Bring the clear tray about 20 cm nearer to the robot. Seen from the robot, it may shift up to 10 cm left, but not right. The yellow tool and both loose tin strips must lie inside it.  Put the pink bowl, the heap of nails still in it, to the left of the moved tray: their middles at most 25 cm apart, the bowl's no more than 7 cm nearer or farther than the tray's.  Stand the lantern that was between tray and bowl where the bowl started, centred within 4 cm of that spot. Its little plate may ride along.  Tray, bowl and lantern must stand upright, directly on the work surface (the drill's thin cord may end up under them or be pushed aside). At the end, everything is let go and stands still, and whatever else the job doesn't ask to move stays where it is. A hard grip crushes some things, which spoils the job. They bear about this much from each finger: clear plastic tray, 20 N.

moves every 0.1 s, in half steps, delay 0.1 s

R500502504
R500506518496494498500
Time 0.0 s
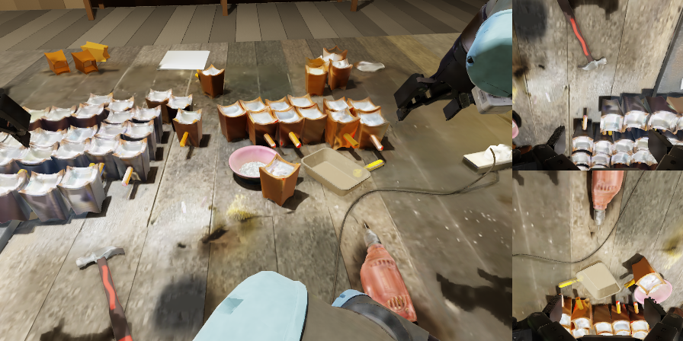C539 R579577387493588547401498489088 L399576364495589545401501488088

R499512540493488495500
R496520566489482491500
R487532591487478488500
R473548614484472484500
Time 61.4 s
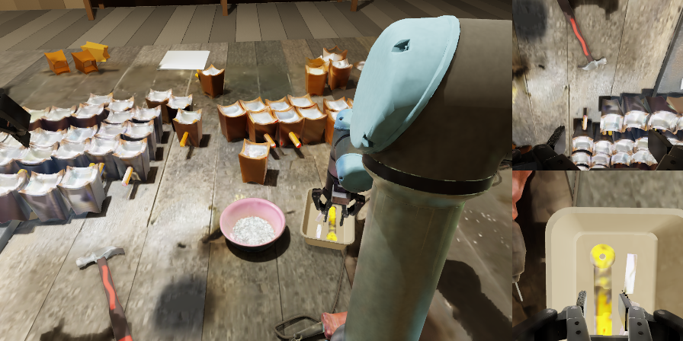C539 R557671411500600500403500523038 L399576364495589545401501488087

R500472500
R502472502
R502470502
R502472502500502500517
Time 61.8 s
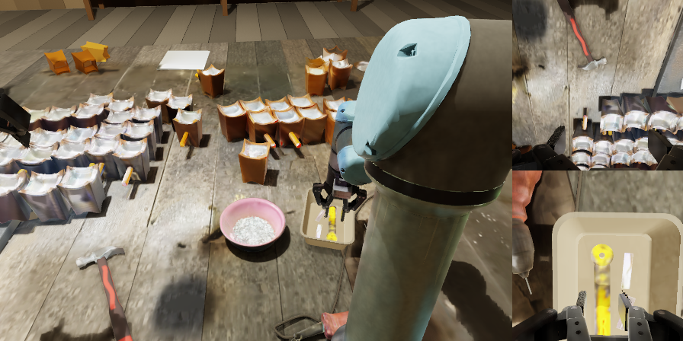C539 R557666411500600500403500523038 L399576364495589545401501488087

R500472502500502500517
R500472502500500500532
R502470502500500500520
R502472502500500500533
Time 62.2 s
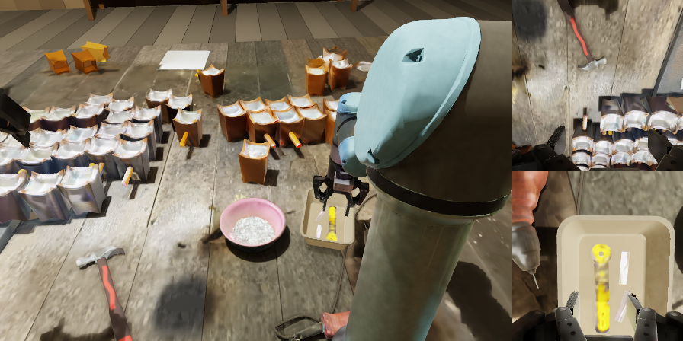C539 R557662411500600500403500523061 L399576364495589545401501488087

R502472502500500500521
R500482500500500500517
R500490500500500500505
hold
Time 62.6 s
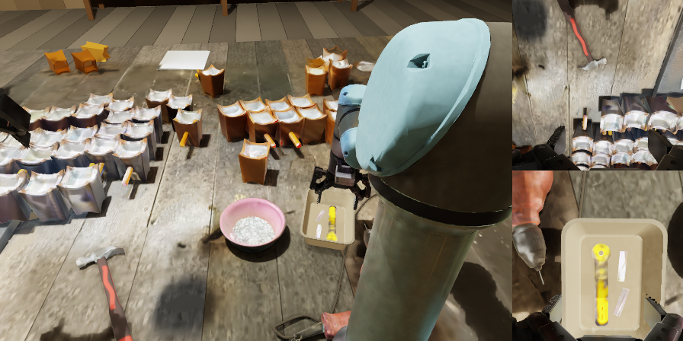C539 R557658411500600499403500523088 L399576364495589545401501488087

hold
R506486503502500500500
R522452505507496505500
R544404505513492508500
R564356499521486510500
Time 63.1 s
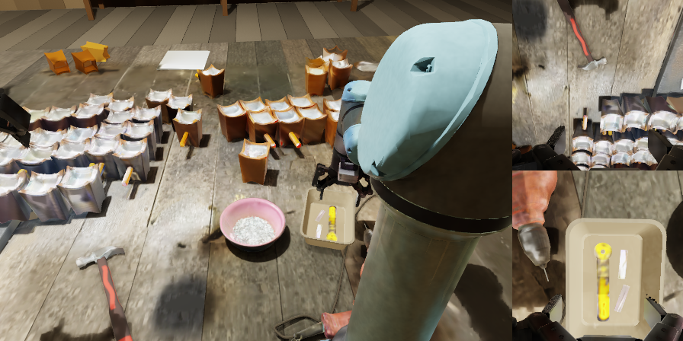C539 R559653411498600502402498522088 L399576364495589545401501488087

R576322487527484509500
R580300469533480508500
R572290448536478504500
R560294431538476498500
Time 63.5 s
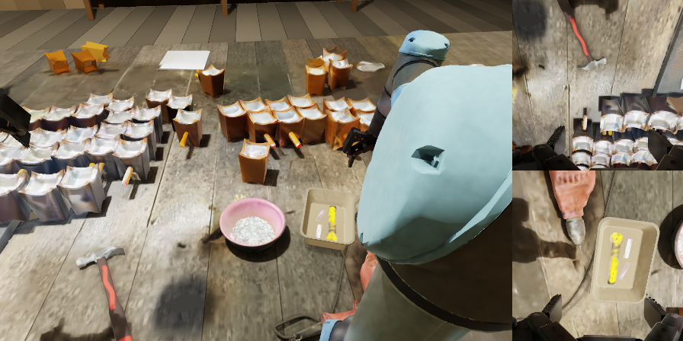C539 R572621408491598518401490510088 L399576364495589545401501488087

R542310418539478494500
R524334416535480490500
R507364422530484487500
R499400439523488489500
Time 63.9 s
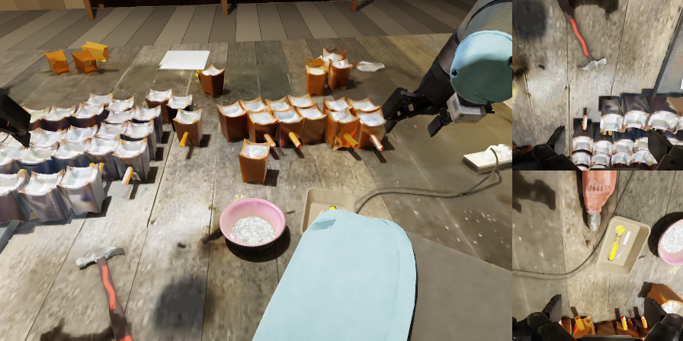C539 R579587394491592539400493494088 L399576364495589545401501488087

R496440461515492492500
R498474484506496497500
R500494496
hold
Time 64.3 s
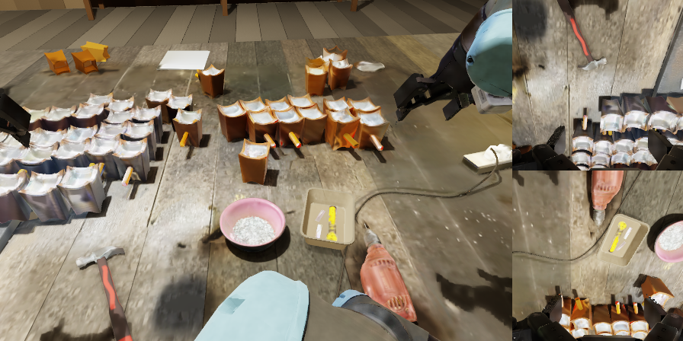C539 R579577387493588547401498488088 L399576364495589545401501488087

hold
hold
hold
hold
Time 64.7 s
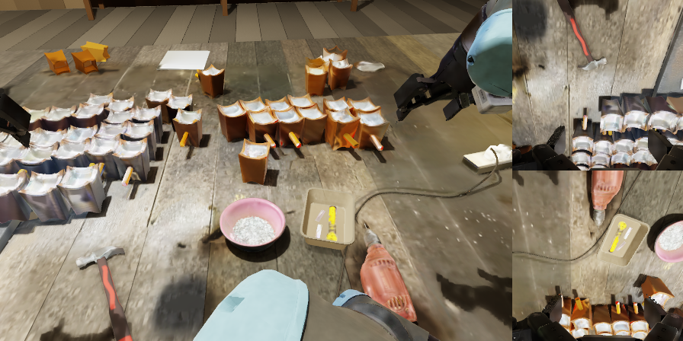C539 R579577387493588547401498488088 L399576364495589545401501488087

hold
hold
hold
hold
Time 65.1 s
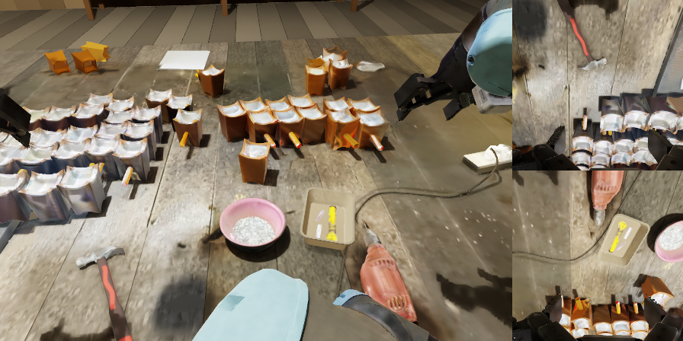C539 R579577387493588547401498488088 L399576364495589545401501488087

hold
hold
hold
hold
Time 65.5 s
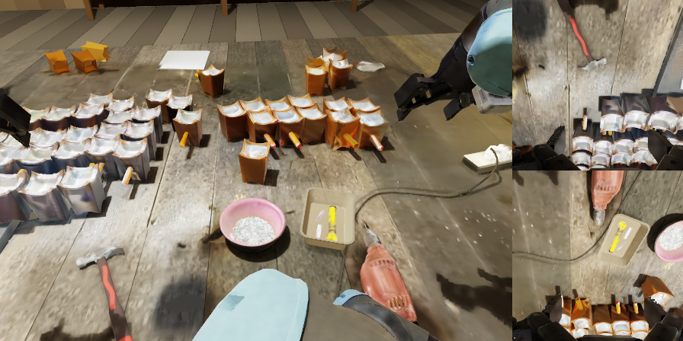C539 R579577387493588547401498488088 L399576364495589545401501488087

done
